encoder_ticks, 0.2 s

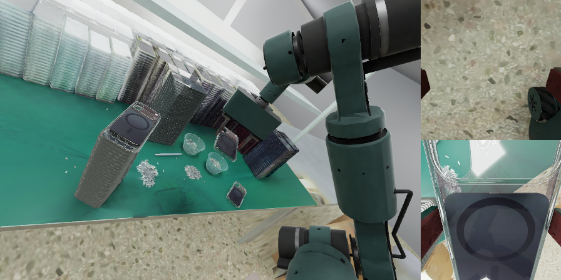R joints 75 105 -2 102 55 94 -22, 532 -590 293, 1 1 -100, -91 -41 -1, 75. L joints -83 -89 105 -103 19 44 -21, 363 412 -340, 23 1 -97, -2 -100 -1, 86. Base. Head -60 52. Camera 416 -31 550, 25 -85 -47, -66 -50 56
2906,3245,2027,3207,2669,3114,1793,75,1108,1037,3245,878,2266,2553,1806,86,0,0,2048,1364,2635

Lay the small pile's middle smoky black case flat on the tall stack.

2919,3314,2029,3171,2664,3173,1848,35,1108,1037,3245,878,2266,2553,1806,86,0,0,2048,1365,2634
